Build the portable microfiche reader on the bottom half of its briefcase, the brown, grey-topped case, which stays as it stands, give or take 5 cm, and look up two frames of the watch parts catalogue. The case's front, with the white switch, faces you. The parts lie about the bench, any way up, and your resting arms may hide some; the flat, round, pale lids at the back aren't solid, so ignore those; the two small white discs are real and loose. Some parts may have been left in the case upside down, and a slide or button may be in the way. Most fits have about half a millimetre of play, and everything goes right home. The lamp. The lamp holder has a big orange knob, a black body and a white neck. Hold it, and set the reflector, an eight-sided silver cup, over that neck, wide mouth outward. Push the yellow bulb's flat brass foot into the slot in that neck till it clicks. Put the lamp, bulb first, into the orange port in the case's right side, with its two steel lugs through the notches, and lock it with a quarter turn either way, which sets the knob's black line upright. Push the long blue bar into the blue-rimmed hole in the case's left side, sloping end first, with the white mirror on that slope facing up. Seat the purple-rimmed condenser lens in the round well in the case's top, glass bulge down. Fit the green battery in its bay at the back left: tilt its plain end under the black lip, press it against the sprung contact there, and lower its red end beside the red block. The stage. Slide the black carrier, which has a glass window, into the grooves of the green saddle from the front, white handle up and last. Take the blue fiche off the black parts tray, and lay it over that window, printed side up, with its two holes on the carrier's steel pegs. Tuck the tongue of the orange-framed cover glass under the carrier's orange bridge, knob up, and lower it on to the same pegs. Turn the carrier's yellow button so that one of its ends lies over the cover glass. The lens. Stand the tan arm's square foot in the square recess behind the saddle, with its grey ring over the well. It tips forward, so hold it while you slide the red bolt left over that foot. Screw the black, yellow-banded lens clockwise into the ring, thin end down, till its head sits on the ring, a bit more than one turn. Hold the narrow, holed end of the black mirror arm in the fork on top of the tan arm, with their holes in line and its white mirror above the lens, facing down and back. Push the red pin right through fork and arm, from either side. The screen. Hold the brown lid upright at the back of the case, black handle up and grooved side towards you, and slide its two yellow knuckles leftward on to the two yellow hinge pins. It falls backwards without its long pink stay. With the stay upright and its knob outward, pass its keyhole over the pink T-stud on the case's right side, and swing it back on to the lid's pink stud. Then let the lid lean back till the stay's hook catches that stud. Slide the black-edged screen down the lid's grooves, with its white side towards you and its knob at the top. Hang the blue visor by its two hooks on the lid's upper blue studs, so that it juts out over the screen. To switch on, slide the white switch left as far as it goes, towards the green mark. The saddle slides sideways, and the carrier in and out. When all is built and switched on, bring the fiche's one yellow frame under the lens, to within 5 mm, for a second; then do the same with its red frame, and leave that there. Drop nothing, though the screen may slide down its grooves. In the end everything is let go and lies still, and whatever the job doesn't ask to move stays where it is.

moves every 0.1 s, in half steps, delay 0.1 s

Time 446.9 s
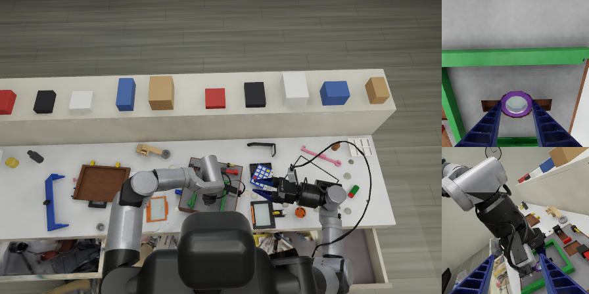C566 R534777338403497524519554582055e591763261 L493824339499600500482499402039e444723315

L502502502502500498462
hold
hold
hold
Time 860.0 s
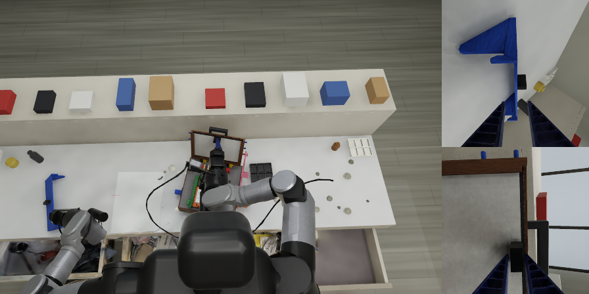C566 R500779386492526596506404527020e557729317 L333818322425560529434428479029e381743243

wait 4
L496504502
L494506504
L492506504
L492506504
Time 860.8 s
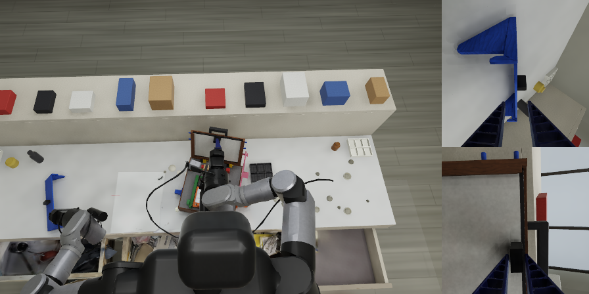C566 R499779386491526596506404527020e557729317 L332818323425560529434428479029e381743243

L492506504
L494506504500502500500
L494508502
L492508502
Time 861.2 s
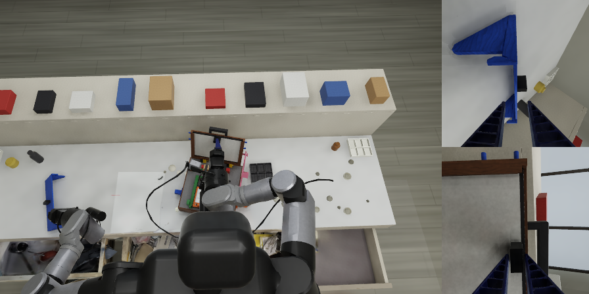C566 R499779386491526596506404527020e557729317 L331819324425560529434428479029e381744244

L492506502
L494504502
L496506502
L494506504
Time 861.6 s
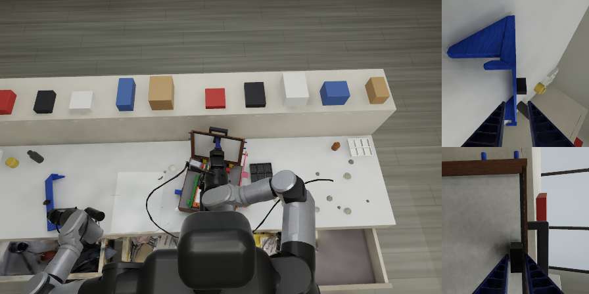C566 R499779386491526596506404527020e557729317 L329821324425560529434428479029e381744244

L492506504500502500500
L492506502e506508496
L492508502
L490506501
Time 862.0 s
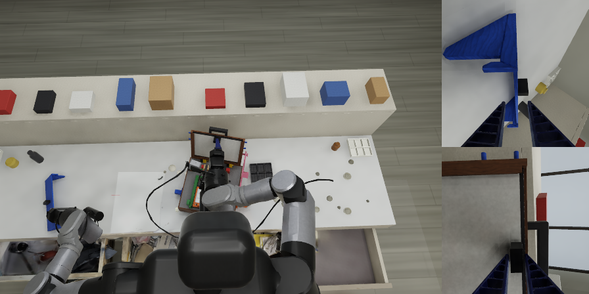C566 R499779386491526596506404527020e557729317 L328822325426560530434428480029e382745245

L490504503
L492504504
L494504502500502500500
L496506502
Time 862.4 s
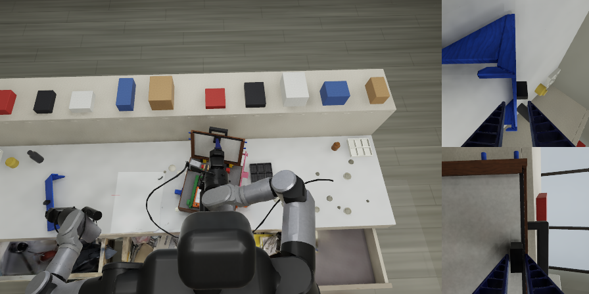C566 R499779386491526596506404527020e557729317 L326823326426560530434428479029e382746245

L494506502
L492508504
L492506504
L492506502
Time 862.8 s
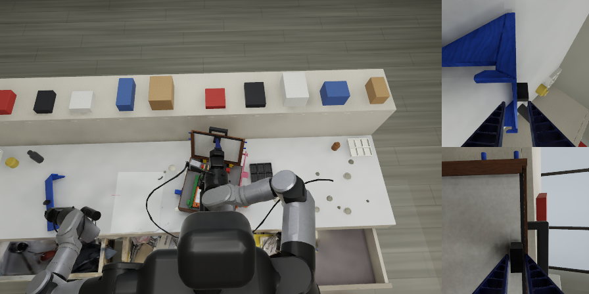C566 R499779386491526596506404527020e557729317 L325824326426560531433428480029e383747246

L494506502
L494508504
L494508504
L492506502
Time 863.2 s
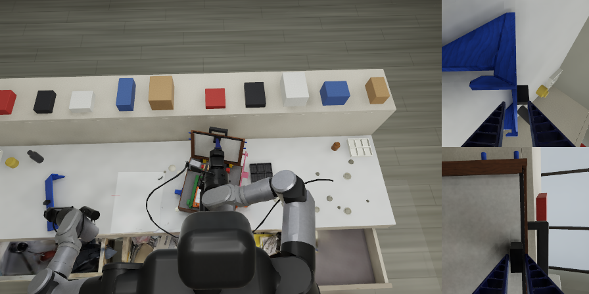C566 R499779386491526596506404527020e557729317 L324825327426560531433428480029e383747247

L492506502
L492506504
L496506502
hold
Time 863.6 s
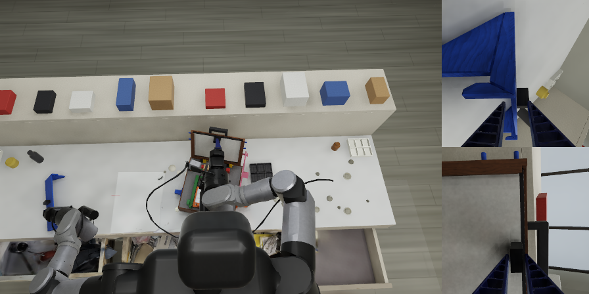C566 R499779386491526596506404527020e557729317 L322826327426560531433428480029e384748248

hold
hold
hold
L500500500500502500471
L500500500500502500471
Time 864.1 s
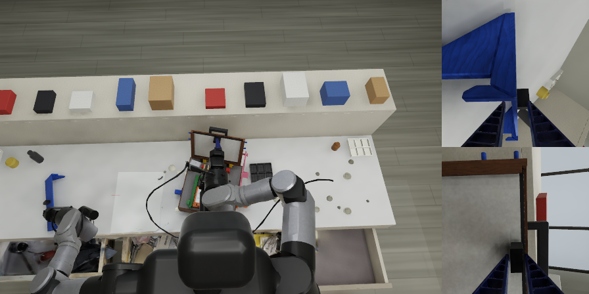C566 R499779386491526596506404527020e557729317 L322827327426560531433428480022e384748248

L500500498500500502484
hold
hold
hold
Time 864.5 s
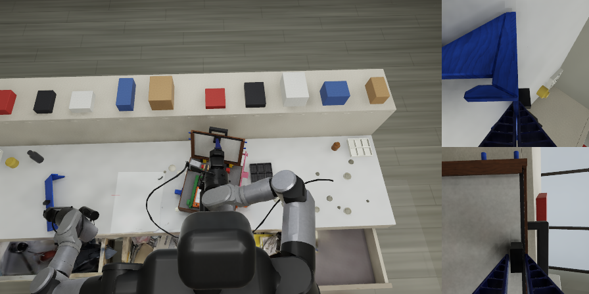C566 R499779386491526596506404527020e557729317 L322827327426559531434428480004e383747248

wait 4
L502472500498500500497
L504446500498502500497
L520432507488514499497
L540442504478524499497
L550454507476528499497
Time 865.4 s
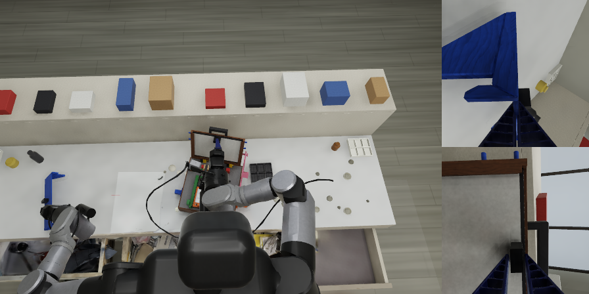C566 R499779386491526596506404527020e557729317 L326817327428562531432427490004e379740246

L554470505474528499497
L554474505474530499497
L552476503476530499497
L550476501476530501497
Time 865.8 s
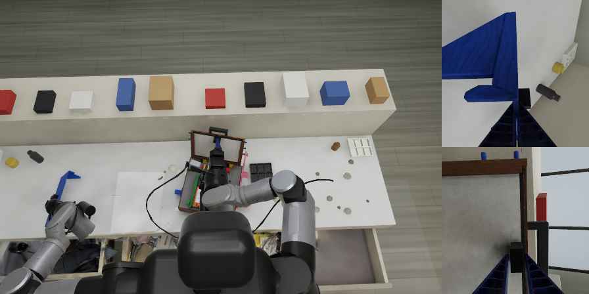C566 R499779386491526596506404527020e557729317 L336810328436569533432429517004e374727246

L552478501476532499497
L550478503478534499497
L548478505478534499497
L548480503478534499497
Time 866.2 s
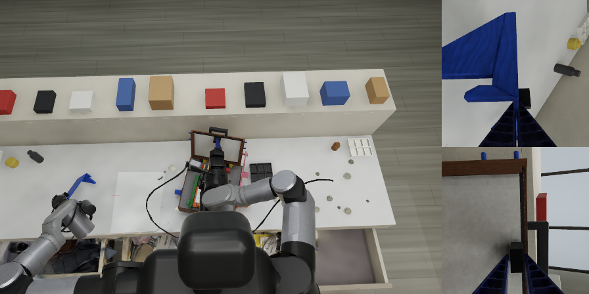C566 R499779386491526596506404527020e557729317 L347806329445576535439435545004e372715248

L548478505482534499497
L548478503482534499497
L546480501482534501497
L544478504484536501497
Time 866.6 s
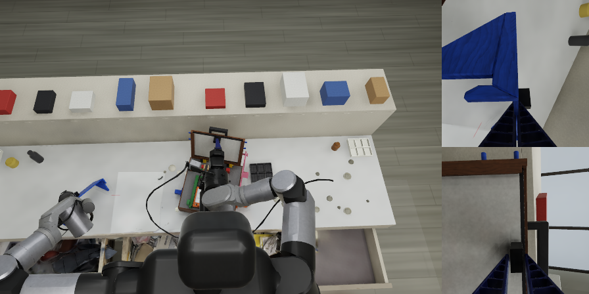C566 R499779386491526596506404527020e557729317 L356802329453581536450442565004e372704251

L546478505486538499497
L544478502486536499497
L544482500486536499497
L544480502488536499497
